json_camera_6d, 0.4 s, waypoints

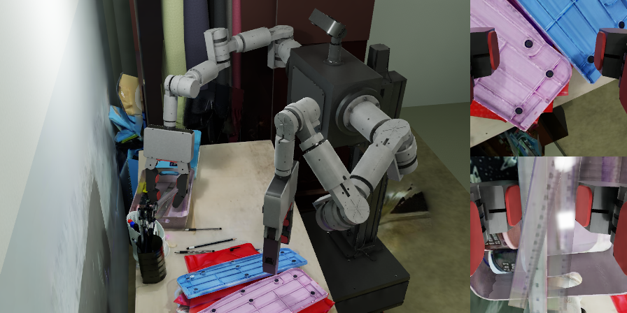R -257 169 1925, -8 94 33, 98 13 -14, 57. L 123 285 1512, 0 82 58, 40 -53 75, 106. Camera 1261, 0 -83 -56
{"right": {"position": [-0.257, 0.169, 1.925], "rotation": [0.171, -0.316, 0.933, 0.982, 0.131, -0.136], "gripper": 0.057}, "left": {"position": [0.123, 0.285, 1.512], "rotation": [-0.918, -0.231, 0.324, 0.397, -0.527, 0.751], "gripper": 0.106}}

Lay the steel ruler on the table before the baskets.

{"right": {"position": [-0.257, 0.174, 1.928], "rotation": [0.171, -0.316, 0.933, 0.982, 0.129, -0.136], "gripper": 0.040}, "left": {"position": [0.123, 0.285, 1.513], "rotation": [-0.917, -0.231, 0.325, 0.399, -0.527, 0.751], "gripper": 0.106}}
